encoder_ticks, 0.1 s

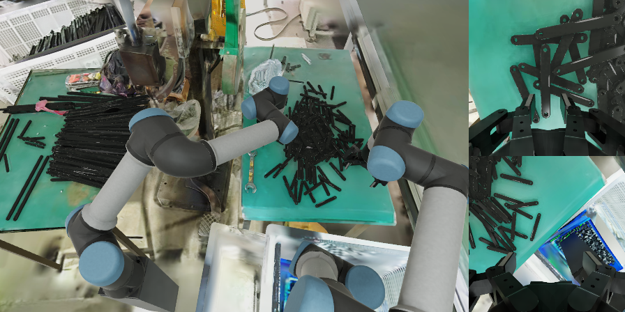R joints -205 -118 117 -88 -91 17, 318 -386 314, -3 -1 -100, -66 -75 2, 85. L joints -228 -41 58 -107 -90 -41, 632 -118 95, 0 1 -100, -13 -99 -1, 33. Camera -148 -15 1101, 54 4 -84, 9 -100 1
-281,711,3378,1047,1014,2242,85,-545,1585,2705,834,1025,1587,33

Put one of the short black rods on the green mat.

-281,711,3378,1047,1014,2242,85,-543,1587,2708,828,1025,1589,33
